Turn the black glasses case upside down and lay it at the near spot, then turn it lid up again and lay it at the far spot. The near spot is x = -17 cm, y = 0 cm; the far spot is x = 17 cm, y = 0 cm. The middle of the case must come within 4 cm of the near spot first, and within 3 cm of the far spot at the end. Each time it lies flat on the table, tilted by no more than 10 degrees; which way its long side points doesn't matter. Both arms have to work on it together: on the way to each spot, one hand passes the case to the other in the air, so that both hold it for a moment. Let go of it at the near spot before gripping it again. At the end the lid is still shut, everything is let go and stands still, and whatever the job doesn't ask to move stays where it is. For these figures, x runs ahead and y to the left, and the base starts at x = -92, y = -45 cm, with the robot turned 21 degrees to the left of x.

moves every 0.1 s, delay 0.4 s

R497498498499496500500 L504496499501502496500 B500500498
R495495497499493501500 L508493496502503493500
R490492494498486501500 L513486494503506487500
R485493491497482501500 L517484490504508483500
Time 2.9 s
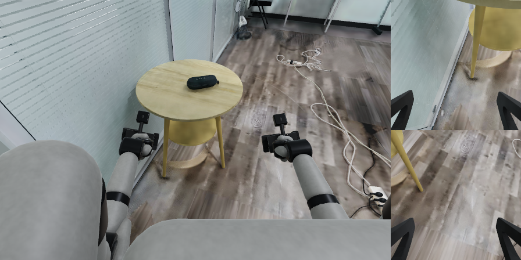C546 R584651385515565575598478500090e574600267 L443649388488563576597524496089e453599268

R483491487496477501500 L521479488505511479500
R481488485496474502500 L525477486505512475500
R481486485496473501500 L526475485506513474500
R480486485496472501500 L527473486506513474500
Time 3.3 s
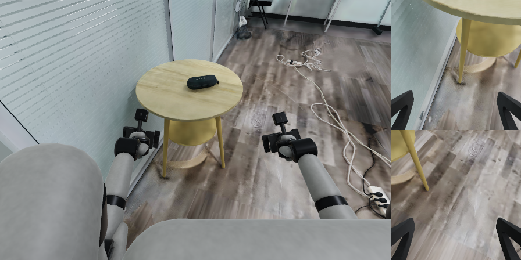C546 R580648384502566575596479516090e580598265 L449643387505560580599507489089e451600264

R479485486496471502500 L528473486506513474500
R481481488497472502500 L528471486507513473500
R480481488497472501500 L527470487507513473500
R478482487497472501500 L527471487507513473500
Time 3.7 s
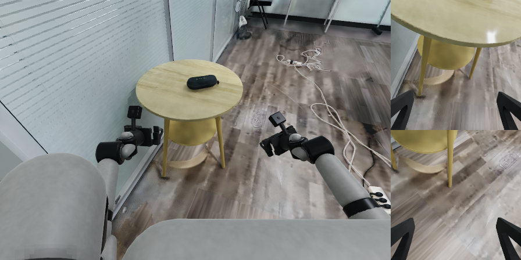C546 R571644377473571565584485552090e592592261 L460632382539545580591473470089e450602257

R480482487497472502500 L527471488507513473500
R483483488497472502500 L525473487506512473500
R482484487496472501500 L525473487506512473500
R482483488497473501500 L525472488506512473500
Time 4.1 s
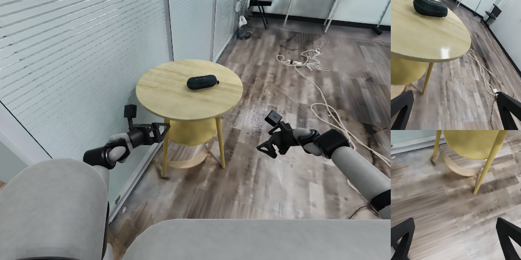C546 R561637371447572546557490581090e601583264 L471619377567516572568446449089e451603255

R484483491498476501500 L523476490505511476500
R486486493498480501500 L523479491504510479500
R486489494498485502500 L517483494503508485500
R489491496499488502500 L513488496502506488500
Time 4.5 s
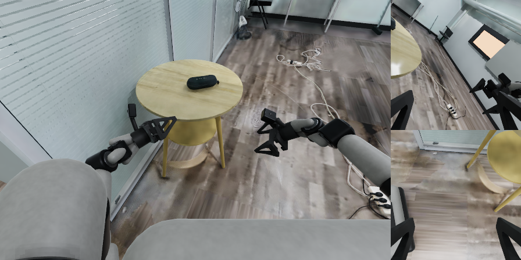C546 R554632365432572517522497598090e604576269 L481607371578482559534432435089e454604255

R495495498500494500500 L508494498501503494500
R497498500 L506498499500502498500
R498499500 L503500499
L503499499
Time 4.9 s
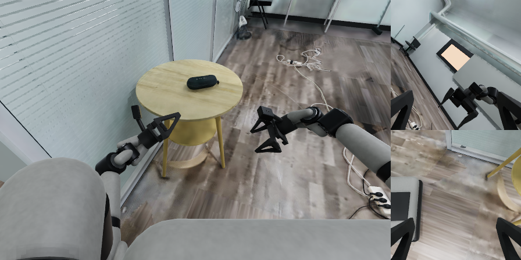C546 R550628362429571499499500600090e603574274 L487600369578461549510431428089e457604257

L503500499
L503500499
L503500500
L503500500
L503500499
L503501499
L503500499
L503500499
L503500499
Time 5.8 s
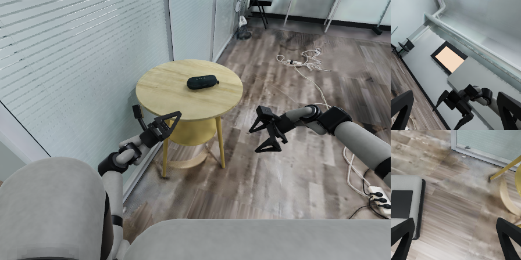C546 R550627362430571499498500600090e603573276 L488600369578460549509431428089e457604258

L503501499
L503501499
L503500499
L503500499
L502501499
L502501499
L503500499
L503500499
L502501499
L502501499
L502500499
L503500499
L503500500 B505499501
L502501500 B510499503
L502500499 B515498504
L502500499 B518498504
L502500500 B519497504
L502500500 B519497505
L502500499 B519497505
L503500499 B519497505
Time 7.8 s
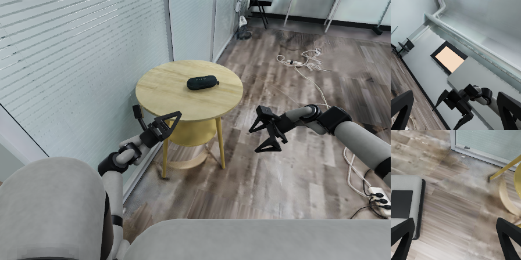C546 R550631363430571499498500600090e603576276 L488603370578460548509431428089e457608259

L502500499 B519497505
L502501500 B519497504
L502501500 B519497504
L502500499 B519497504
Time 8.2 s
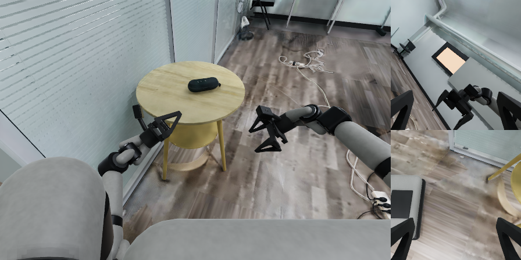C546 R552631363430571499498500600090e606577276 L491604370578460549509431428089e460608259

L502500499 B519497505
L503500499 B520497505
L502500500 B520497505
L502501499 B520497505
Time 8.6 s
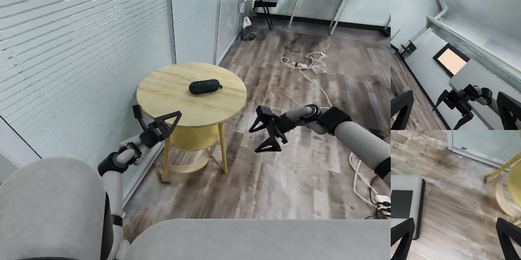C546 R551627361430571499498500600090e604573275 L489600368578460549509431428089e459604257

L502500499 B519497505
L502500499 B519497505
L502501499 B519497504
L502501500 B519497504
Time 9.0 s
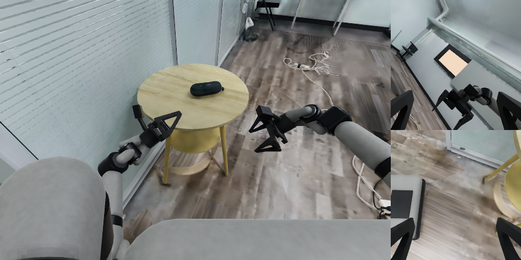C546 R551629364430571498497500600090e604574277 L489601370577460549509431428089e459605259

L502500500 B519497505
L502500500 B519497505
L502500499 B519497505
L502500499 B519497505
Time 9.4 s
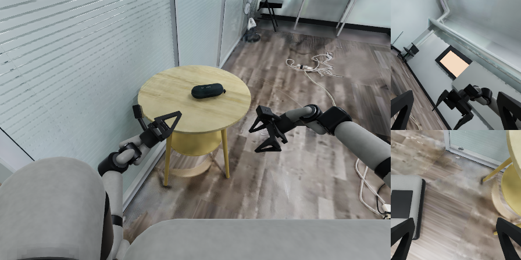C546 R551631363430571499498500600090e605577276 L490604369578460548509431428089e459608258

L502500499 B519497505
L502501500 B519497505
L502501500 B519497505
L502500499 B519497504
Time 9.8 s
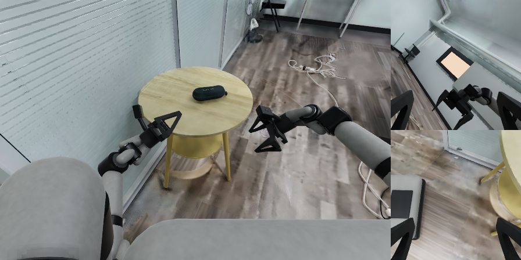C546 R551629364430571498497500600090e604575278 L489601371578460549509431428089e459606260

L502500499 B519497504
L502500500 B519497505
L502501500 B519497505
L502500499 B519497505
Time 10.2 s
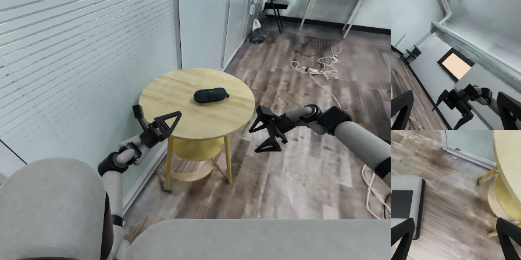C546 R550630364430571499498500600090e603575277 L488602371578460548509431428089e457607260

L502500500 B520497505
L502501500 B520497505
L502500500 B520497504
B519497504
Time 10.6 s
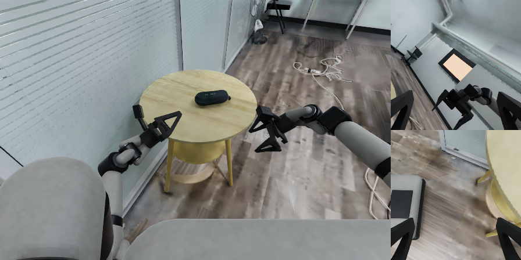C546 R548633365430571499498500600090e601579278 L487606372578460548509431428089e456610261

B519497505
B519497505
B519497505
B519497505
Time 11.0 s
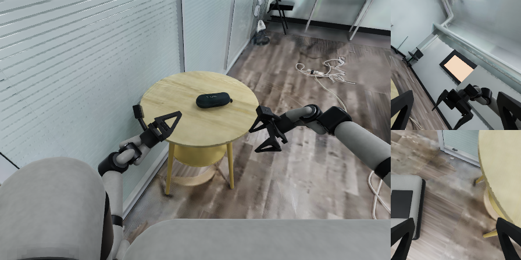C546 R546635361430571498498500600090e600581274 L485607368578460549509431428089e454612257

B519497505
B519497505
B519497504
B519497504
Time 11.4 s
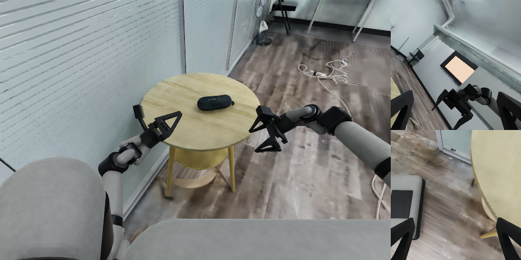C546 R551628361430571498497500600090e605574274 L490600367578460549509431428089e460605256

B519497505
B519497505
B519497505
B519497505
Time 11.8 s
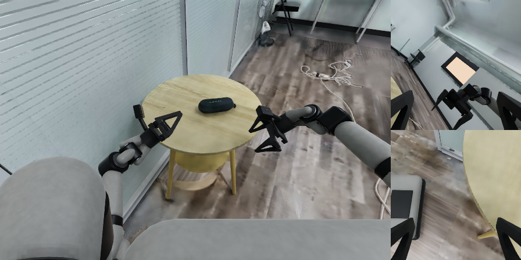C546 R548628362430571498497500600089e603574276 L487600368577460549509431428089e457605257

B519497505
B519497504
B519497504
B519497505
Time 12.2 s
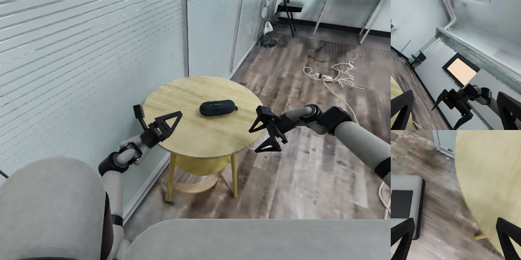C546 R549631363430571497496500600089e604577277 L487604368577460550510431428089e459608257

B519497505
B519497505
B519497505
B519497505
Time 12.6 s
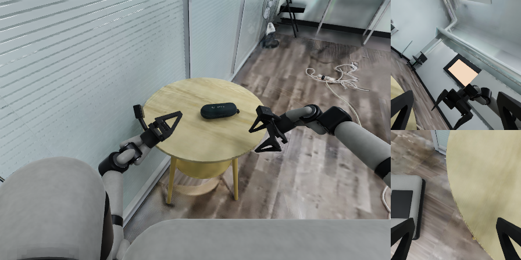C546 R550634358430571498497500600089e604579271 L489606364578460548509431428089e458610253

B519497504
B519497504
B519497505
B520497505
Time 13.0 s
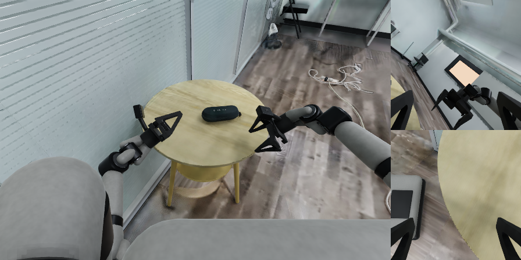C546 R552630363430571498497500600089e606576277 L491603370578460548509431428089e460607259

B520497505
B520497505
B519498505
B519498504
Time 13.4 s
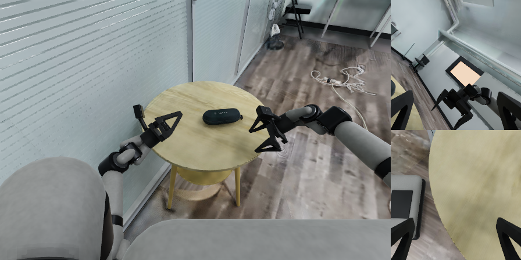C546 R553630366430571498497500600089e607575279 L492602372578460548509431428089e462606261

B519498505
B519498505
B519498505
B519498505
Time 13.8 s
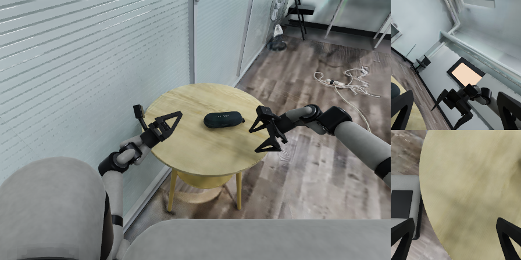C545 R550629365430571498497500600089e604574278 L488601371578460549509431428089e458606260

B519498504
B519498504
B519498505
B520498505
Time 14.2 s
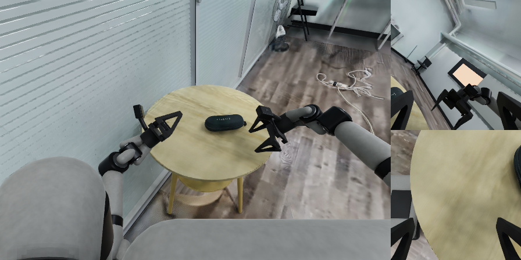C546 R551629364430571498497500600089e604575277 L489602370578460549509431428089e459606259

B520498505
B520499505
B520499505
B519499505
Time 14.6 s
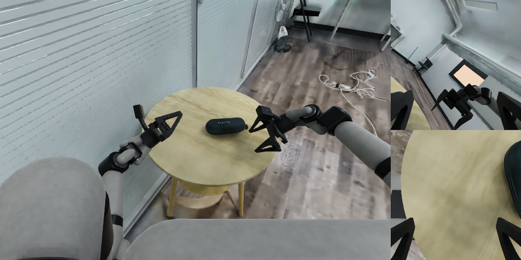C546 R550628365430571498496500600089e605574278 L489601370577460549510431428089e460605259

B519498505
B519498504
B519498504
B519498505
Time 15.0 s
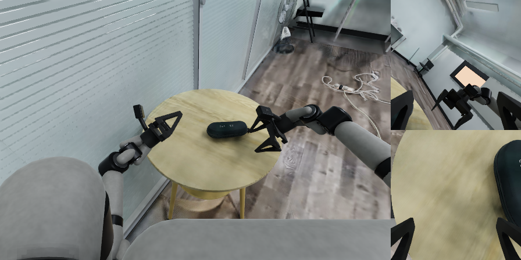C546 R548630364430571499498500600089e601576277 L487602370578460548509431428089e456607259

B519498505
B519498505
B519499505
B520499504
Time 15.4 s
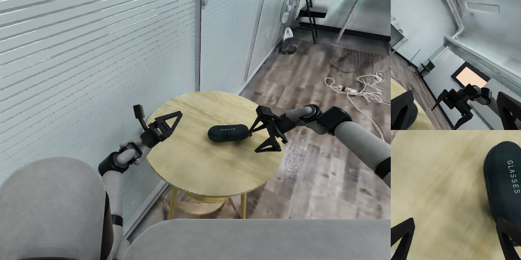C547 R550634363430571498497500600089e604579277 L489606369577460549509431428089e459610258

B520499504
B520498505
B520498505
B519498505
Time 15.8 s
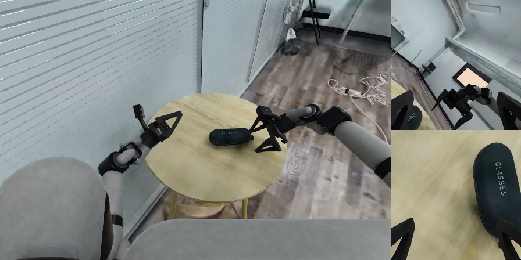C546 R550632363430571499498500600089e603578275 L489604369578460548508431428089e457609259

B519498505
B519498505
B519498504
B519498505
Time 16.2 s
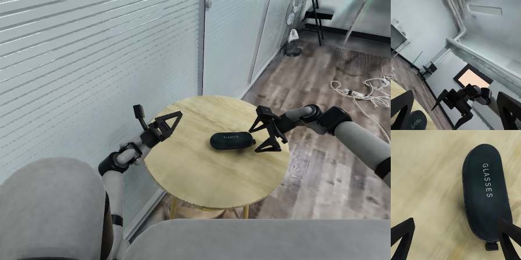C546 R549628362430571498496500600089e603573275 L487600367577460549510431428089e458605256

B519499505
B519499504
B515499503
B510499502
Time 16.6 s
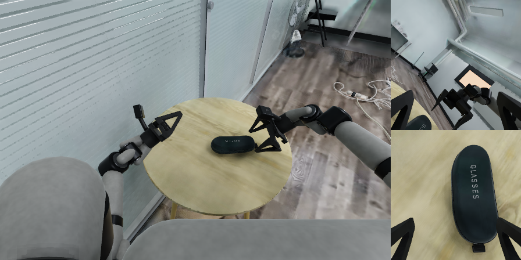C546 R550629366430571498497500600089e603575279 L488602371578460549509431428089e458606260

B505500501
hold
hold
hold
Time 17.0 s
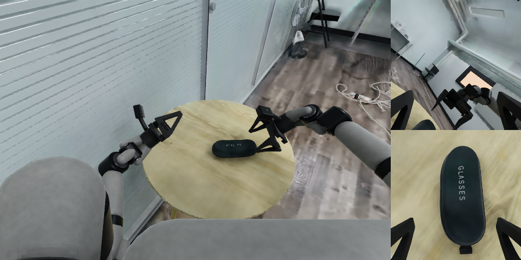C546 R552629363430571498498500600089e605575276 L490602369578460548509431428089e459606258

R497504502500499501500
R494507503
R490515503500497500500
R487521502500496500500
R485525501
R485526500
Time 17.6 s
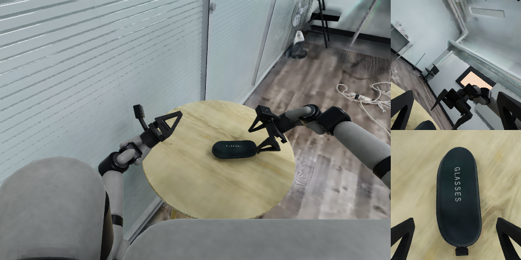C546 R551630363429571499498499600089e603576276 L490602368578460548509431428089e459606258

R488523500
R490520499
R494513500
R496509500
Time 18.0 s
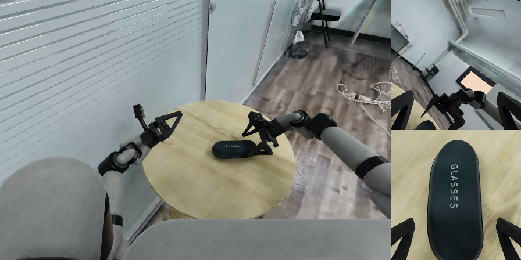C546 R546639364430571496494500600089e598579279 L490602368578460548509431428089e459606258

R499505500
R500502500
R500501500500500500494
R501502500500500500494
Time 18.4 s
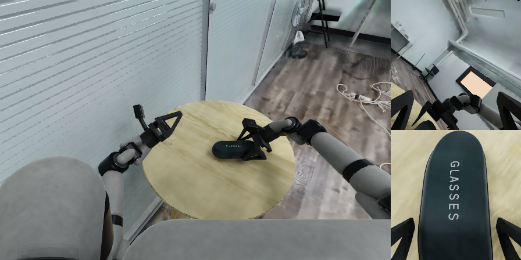C546 R543645364429571495493500600089e595581281 L490602368578460548509431428089e459606258

R500501500500500500488
R500501500500500500488
R500501500500500500488
R500501500500500500488
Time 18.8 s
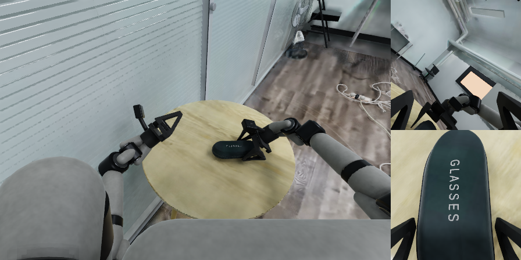C546 R543645364429571495494500600081e594582281 L490602368578460548509431428089e459606258

R500501500500500500488
R501501500500500500494
R501501499501500500494
R501501499500500500494
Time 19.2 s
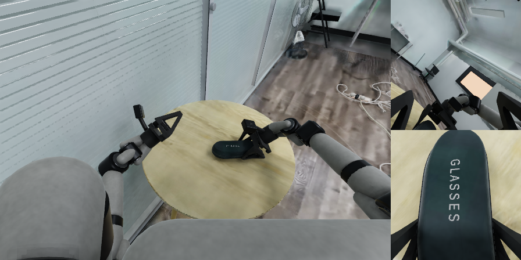C546 R543645364429571495494500600071e594582281 L490602368578460548509431428089e459606258

R501500500500500500504
R500494500
R499488500499501502500
R495479500497502506500
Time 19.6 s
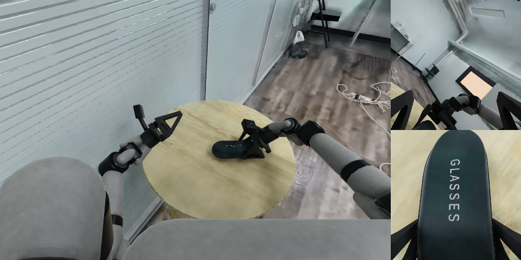C546 R543645364429570495494500600071e594582281 L490602368578460548509431428089e459606258

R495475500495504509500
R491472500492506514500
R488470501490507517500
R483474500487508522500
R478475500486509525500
